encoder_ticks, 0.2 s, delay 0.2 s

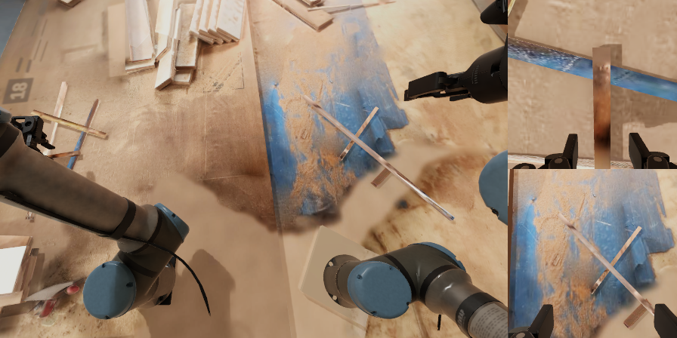R joints -74 -55 -109 -80 84 15, 372 -367 400, 46 0 -89, -1 -100 0, 87. L joints -31 -116 -104 -48 91 136, 420 742 33, -1 2 -100, -98 -20 0, 48. Camera 75 -18 755, 36 0 -93, 0 -100 0
1208,1422,804,1136,3004,2215,87,1690,733,861,1506,3088,3601,48

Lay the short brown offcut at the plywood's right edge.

1208,1422,804,1136,3004,2215,87,1690,710,850,1540,3088,3604,8
